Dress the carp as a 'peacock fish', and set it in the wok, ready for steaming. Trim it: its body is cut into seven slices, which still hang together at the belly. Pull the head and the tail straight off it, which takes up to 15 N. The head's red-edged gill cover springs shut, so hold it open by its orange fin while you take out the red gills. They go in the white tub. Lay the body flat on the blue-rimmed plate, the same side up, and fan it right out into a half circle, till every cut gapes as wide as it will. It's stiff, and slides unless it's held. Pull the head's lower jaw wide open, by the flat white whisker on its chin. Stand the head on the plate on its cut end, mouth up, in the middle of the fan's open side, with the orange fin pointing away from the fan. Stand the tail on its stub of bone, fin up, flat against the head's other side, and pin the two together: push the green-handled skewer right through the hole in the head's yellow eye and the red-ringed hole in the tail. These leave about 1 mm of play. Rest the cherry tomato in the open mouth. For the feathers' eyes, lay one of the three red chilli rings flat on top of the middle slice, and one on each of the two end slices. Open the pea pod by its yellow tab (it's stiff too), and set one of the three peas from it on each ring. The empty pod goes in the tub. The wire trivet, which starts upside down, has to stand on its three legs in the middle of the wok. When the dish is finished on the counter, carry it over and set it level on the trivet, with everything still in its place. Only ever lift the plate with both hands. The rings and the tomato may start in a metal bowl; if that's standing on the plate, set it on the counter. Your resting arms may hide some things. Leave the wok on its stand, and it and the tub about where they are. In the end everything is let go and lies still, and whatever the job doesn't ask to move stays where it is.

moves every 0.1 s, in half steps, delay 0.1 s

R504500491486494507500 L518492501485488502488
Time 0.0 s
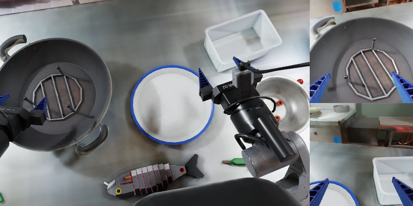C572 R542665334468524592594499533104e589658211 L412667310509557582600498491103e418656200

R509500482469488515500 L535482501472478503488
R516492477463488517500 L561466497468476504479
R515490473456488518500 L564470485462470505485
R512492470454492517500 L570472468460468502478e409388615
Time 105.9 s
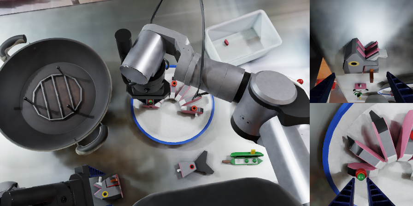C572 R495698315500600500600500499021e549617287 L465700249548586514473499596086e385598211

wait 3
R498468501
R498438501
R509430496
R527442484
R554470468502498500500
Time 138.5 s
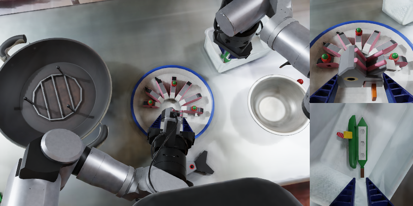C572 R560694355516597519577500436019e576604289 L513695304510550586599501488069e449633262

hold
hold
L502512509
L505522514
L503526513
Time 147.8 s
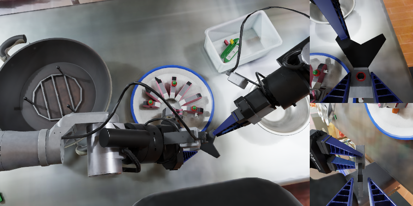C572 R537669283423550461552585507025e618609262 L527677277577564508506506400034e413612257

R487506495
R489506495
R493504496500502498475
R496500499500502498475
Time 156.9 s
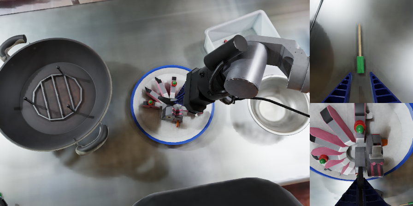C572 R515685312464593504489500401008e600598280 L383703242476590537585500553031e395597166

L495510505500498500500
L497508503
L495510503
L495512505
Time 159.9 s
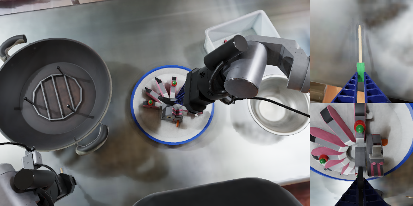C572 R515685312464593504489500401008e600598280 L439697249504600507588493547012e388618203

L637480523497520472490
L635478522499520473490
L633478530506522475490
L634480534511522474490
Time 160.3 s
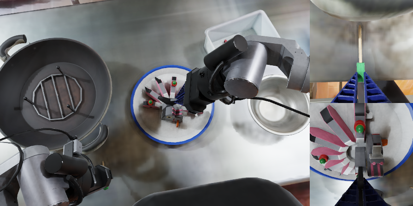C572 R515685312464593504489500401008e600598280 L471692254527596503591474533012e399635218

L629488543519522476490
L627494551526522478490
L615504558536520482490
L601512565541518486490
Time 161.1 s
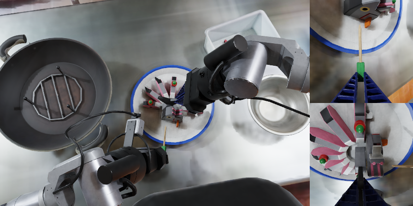C572 R515685312464593504489500401008e600598280 L506694277548580536587451493012e415649225

L508506510509502498490
L502504499
hold
hold
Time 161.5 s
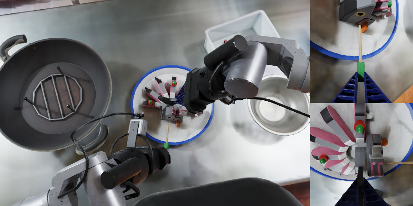C572 R515685312464593504489500401008e600598280 L507695278549578539586450491012e415650224

hold
R502500499 L500498506
R503500497 L501496511
R503502497 L501496513
R504502499 L503496513
R504502499 L503496513502500500490
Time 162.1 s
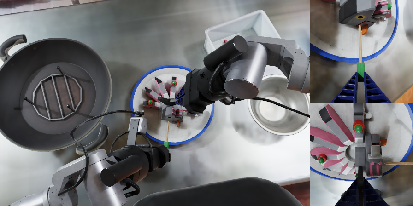C572 R515685311464593504489500401008e600598280 L507695279549578538586450491012e415650225

L501496513
L500498506
L499498504
hold
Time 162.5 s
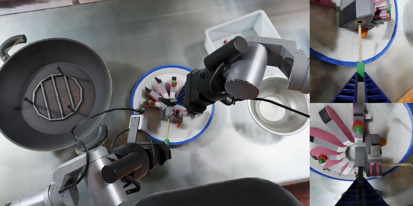C572 R515685311464593504489500401008e600598280 L507694281549578539586450490012e416650226

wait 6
L503502505
L504502509
L504500509
L501500511
L503500511
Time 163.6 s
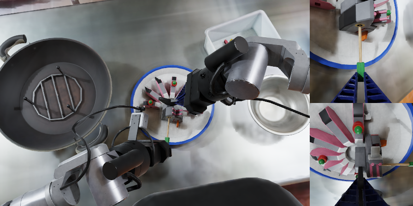C572 R515685311464593504489500401008e601598280 L508695282549578539586451490012e416650227

L503500513
L502498507
L502498509
L503500511
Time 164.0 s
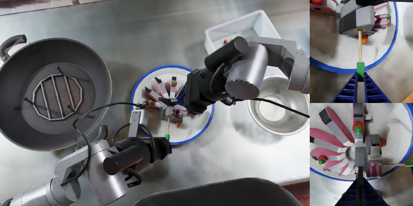C572 R515685311464593504489500401008e601598280 L508695284549578539586451490012e417650228

L503500513
L502500509
L502500509
L501500511
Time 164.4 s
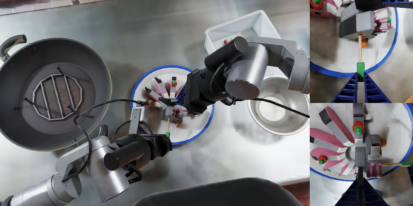C572 R515685311464593504489500401008e601598280 L508695286549578539586451490012e418649230

L503500513
L502500507
L502500507
L501500511
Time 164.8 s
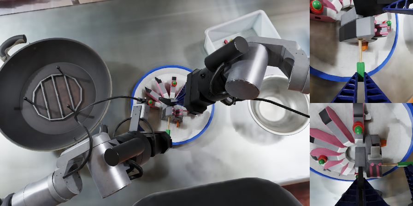C572 R515685311464593504489500401008e601598280 L508695288549578539586451490012e418649231

L503500513
L502500509
L502500507
L501500511
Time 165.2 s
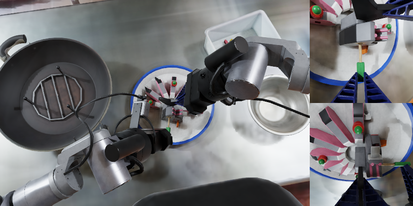C572 R515685311464593504489500401008e601598280 L509695290549578539586451490012e419649232

L501500513
L502500509
L502500509
L501500511
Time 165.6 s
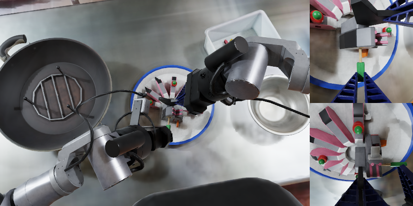C572 R515685311464593504489500401008e601598280 L509695292549578539586451490012e419649233

L503500513
L502500507
L502500507
L501500511
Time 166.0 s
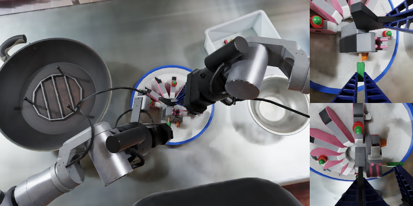C572 R515685311464593504489500401008e601598280 L509695294549578539586451490012e420648234

L501500513
L502500509
L502500509
L501500511
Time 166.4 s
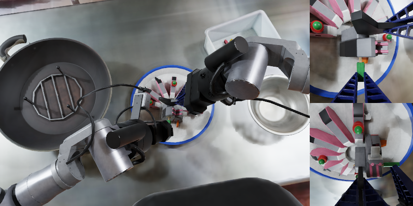C572 R515685311464593504489500401008e601598280 L509695296549578539586451490012e420648236

L503500513
L502500507
hold
hold
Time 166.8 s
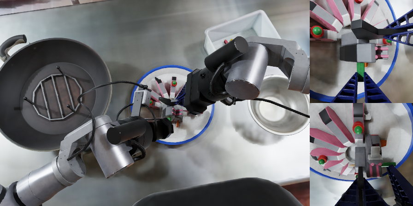C572 R515685311464593504489500401008e601598280 L509695297549578539586451490012e421648236

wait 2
R500500500502500500516 L500500500500500498516
R500500500502500500516 L500500500500500498516
R500500500500500500513 L500500500500500500513
hold
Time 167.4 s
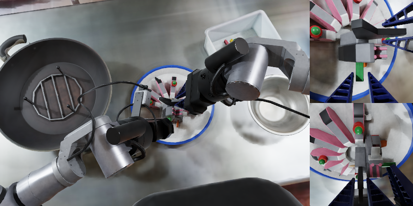C572 R516685311463593504489500401021e601598280 L510695297550577539586450490026e421648236

hold
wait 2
R507472498 L483474485
R517446496 L468448471500498500500
R538440506503496497500 L456432476499486504500
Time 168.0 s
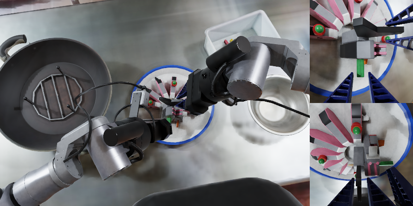C572 R517682310464593504488500401022e602596279 L507691296549578539586450491027e419647236

R552452507502492490500 L452430486497478505500
R573476513503490488500 L443434521500472508500
R584494519505490489500 L434442549499468510500
R607514525504492485500 L419450560501466513500
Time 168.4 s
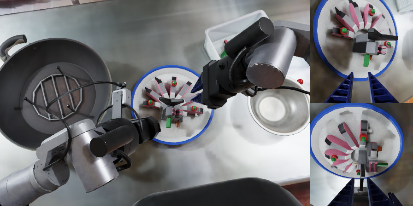C572 R528675312469595504496503400022e607590275 L496679296538581545589454507027e415642238

R616522530502488484500 L405456556500464515500
R626528532500488484505e524512477 L392470534499462518500
R629530535502490484505e522516479 L384476518501462521500
R627528537502488484505 L375492497501460527500
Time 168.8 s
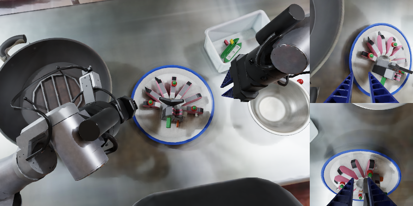C572 R552679318480598503507505400025e612590270 L476671305515584551588465532027e412636242

R627526537502488484500 L369502487500456531500e469460500
R627524537503488482500 L385522483497456534500e478456515
R632526534501488480500 L395532490497458536500
R629520535501484480500 L424542499494464531500
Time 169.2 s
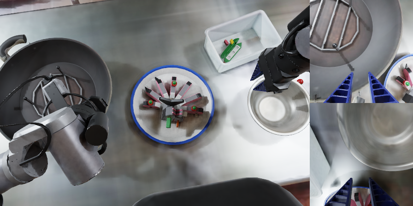C572 R578684325492600504519505402028e614592268 L451673303479584550579484559027e408628244

R627518537501482480500 L440540509494468530500e519436556
R625512534504482478505 L462532511496476522500e525456548
R623506529504480476505e495522505 L475522510498484516500
R604504520504482476500e500518502 L490512506498494508500
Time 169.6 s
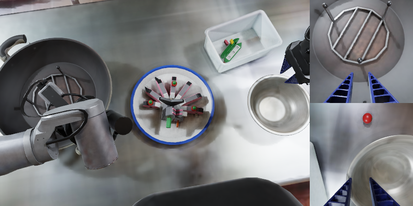C572 R604687332507600506534503406031e613595270 L440680304455579541566499575027e410618252

R583504515503484480500 L498504501
R558526507504486485500 Le501466513
R543548501505492489500 Le500458516
R522554495501496494500 L495496503
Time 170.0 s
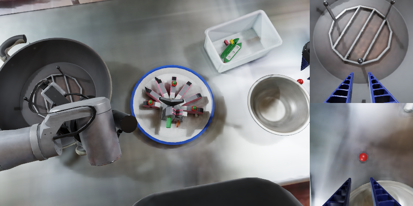C572 R621692335520597511545501411033e613598270 L439682304453579540565500576027e412616255

R510546501
R503524503
R504508499 Le502474509
Le502474509
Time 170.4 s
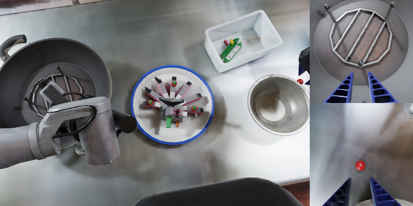C572 R622697335521597511546500411033e612601270 L439682304453579540565501576027e411614255

L497498503
hold
hold
hold
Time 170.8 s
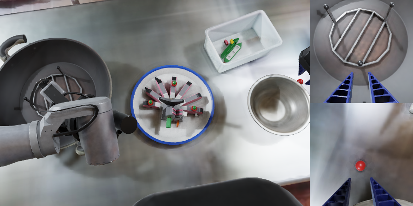C572 R622697335521597511546500411033e612601270 L439681304453579540565501576027e412611256

hold
hold
hold
R503514503500498498500
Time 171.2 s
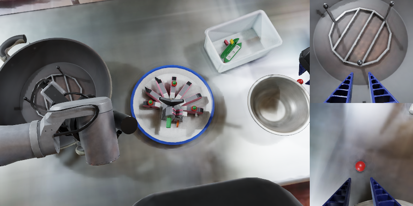C572 R622697335521597511546500411033e612601270 L439682304453579540565501576027e412611257

R505528503
R500524500
R500520500
R501522502
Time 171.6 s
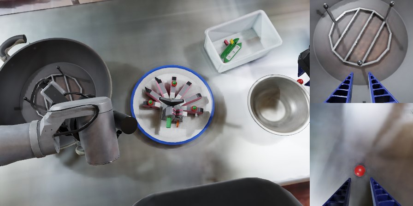C572 R624701336522597512546500411033e611604271 L439682304453579540565501576027e412611257

R500524502
R500514500
R500512502
R500514502
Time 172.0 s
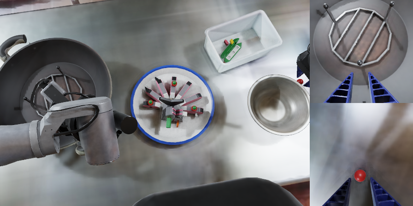C572 R624704336522597512546500411033e610606272 L439682304453579540565501576027e412611257

R498518501
R498518501
R498516501
R498508500500500500495
